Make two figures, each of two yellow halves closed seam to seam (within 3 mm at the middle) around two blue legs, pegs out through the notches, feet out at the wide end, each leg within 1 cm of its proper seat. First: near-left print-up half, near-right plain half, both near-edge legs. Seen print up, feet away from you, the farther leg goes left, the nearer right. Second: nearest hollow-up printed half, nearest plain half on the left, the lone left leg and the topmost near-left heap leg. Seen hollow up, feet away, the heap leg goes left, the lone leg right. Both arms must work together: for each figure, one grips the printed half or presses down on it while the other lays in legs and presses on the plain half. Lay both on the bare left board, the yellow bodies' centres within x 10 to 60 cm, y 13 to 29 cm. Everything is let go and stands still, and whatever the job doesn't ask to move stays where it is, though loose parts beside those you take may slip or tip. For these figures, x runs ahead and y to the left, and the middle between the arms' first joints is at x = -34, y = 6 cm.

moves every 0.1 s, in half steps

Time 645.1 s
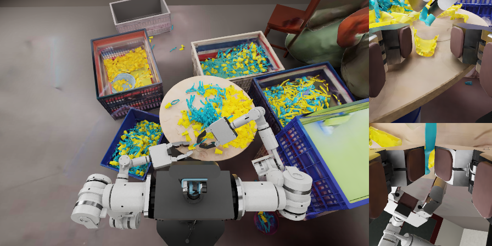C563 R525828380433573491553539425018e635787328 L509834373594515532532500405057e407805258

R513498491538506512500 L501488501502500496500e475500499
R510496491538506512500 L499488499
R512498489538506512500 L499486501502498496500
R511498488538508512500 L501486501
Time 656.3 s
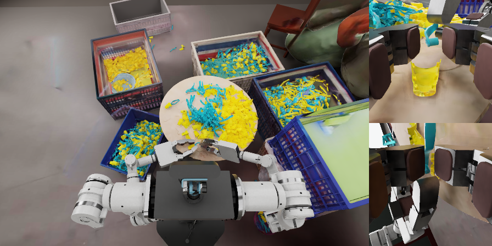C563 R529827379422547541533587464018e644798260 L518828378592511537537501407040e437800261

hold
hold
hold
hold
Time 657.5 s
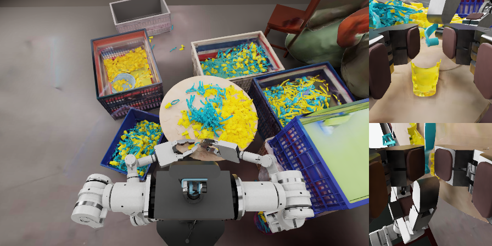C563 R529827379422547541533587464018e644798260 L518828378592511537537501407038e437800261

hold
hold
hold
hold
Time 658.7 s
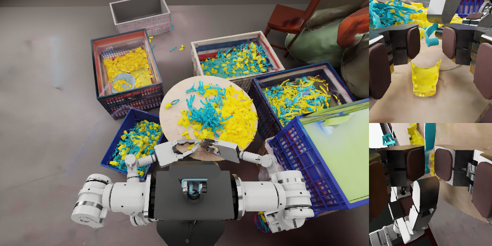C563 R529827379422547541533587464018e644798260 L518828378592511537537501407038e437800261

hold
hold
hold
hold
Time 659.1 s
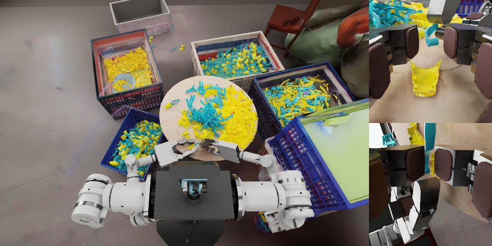C563 R529827379422547541533587464018e644798260 L518828378592511537537501407041e437800261

hold
hold
hold
hold
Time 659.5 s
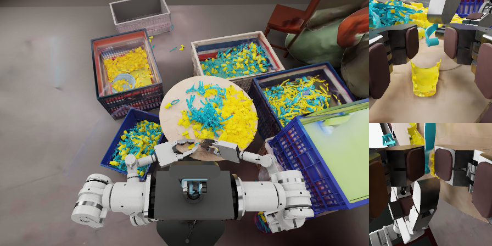C563 R529827379422547541533587464018e644798260 L518828378592511537537501407042e437800261

hold
hold
hold
hold
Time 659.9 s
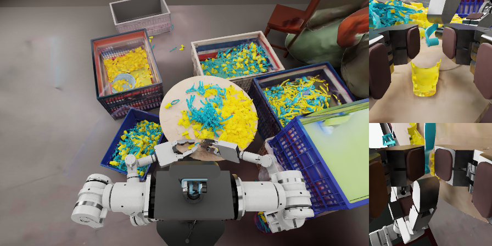C563 R529827379422547541533587464018e644798260 L518828378592511537537501407040e437800261

hold
hold
hold
hold
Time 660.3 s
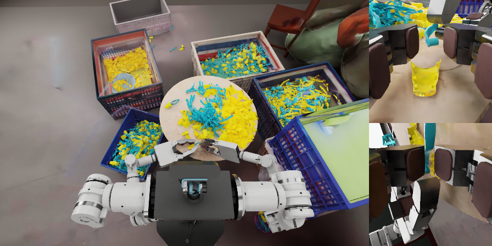C563 R529827379422547541533587464018e644798260 L518828378592511537537501407041e437800261

hold
hold
hold
hold
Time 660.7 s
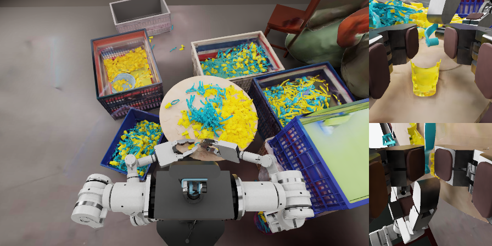C563 R529827379422547541533587464018e644798260 L518828378592511537537501407040e437800261

hold
hold
hold
hold
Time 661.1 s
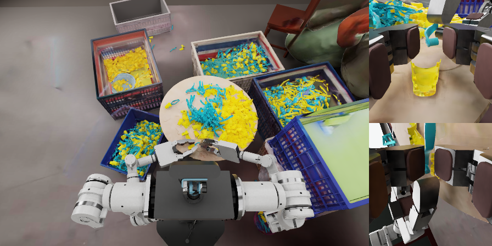C563 R529827379422547541533587464018e644798260 L518828378592511537537501407039e437800261

hold
hold
hold
hold
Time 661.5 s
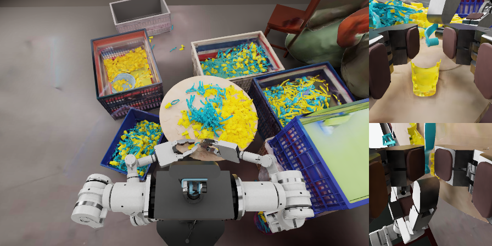C563 R529827379422547541533587464018e644798260 L518828378592511537537501407041e437800261

hold
hold
hold
hold
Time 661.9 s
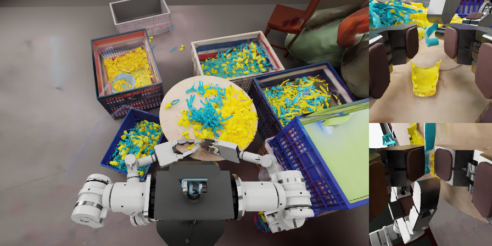C563 R529827379422547541533587464018e644798260 L518828378592511537537501407042e437800261

hold
hold
hold
hold
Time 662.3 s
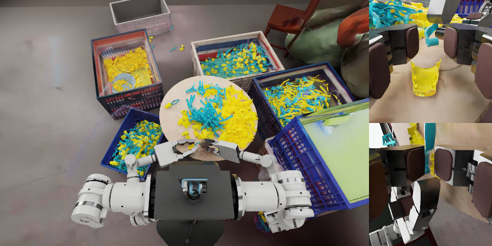C563 R529827379422547541533587464018e644798260 L518828378592511537537501407040e437800261

hold
hold
hold
hold
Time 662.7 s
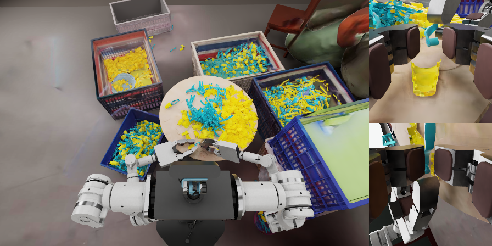C563 R529827379422547541533587464018e644798260 L518828378592511537537501407040e437800261

hold
hold
hold
hold
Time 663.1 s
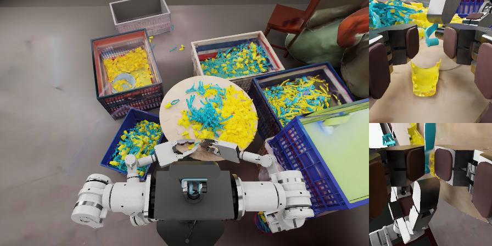C563 R529827379422547541533587464018e644798260 L518828378592511537537501407041e437800261

hold
hold
hold
L503500500500500500496
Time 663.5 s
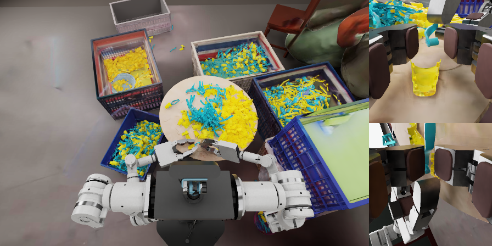C563 R529827379422547541533587464018e644798260 L518828378592511537537501407037e437800261

L503502500500498500493
L503502500e483504491
L503502500e481506493
L504502499
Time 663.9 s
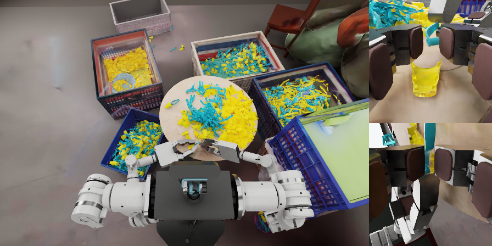C563 R529827379422547541533587464018e644798260 L519828378592511538538501407033e435800260

L506500500
L506500503e468510494
L504500502e454512491
L503504494
